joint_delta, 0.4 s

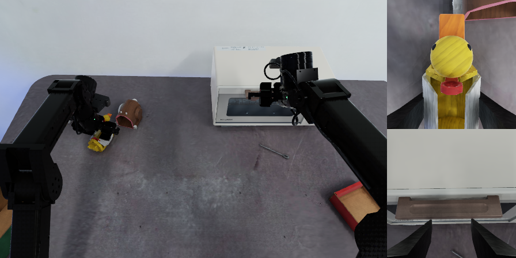R joints 11 107 102 -36 9 7, 527 -236 218, 72 -1 -69, -2 -100 0, 39. L joints -1 145 133 -68 4 20, 531 286 29, 16 -6 -99, -35 -94 0, 50. Camera 3 -5 739, 62 -1 -79, -1 -100 1

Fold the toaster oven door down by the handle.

R502501501507496494501 L500500500500500500458
